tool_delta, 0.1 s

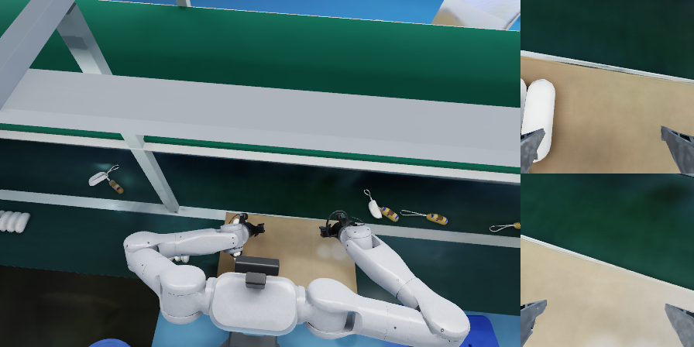R 322 1179 429, -12 83 54, 98 0 21, 82. L -3 1270 447, 29 84 46, 95 -30 -4, 83. Camera 1395, 2 87 50, 100 -2 0

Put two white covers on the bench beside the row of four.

L492481502511496507500
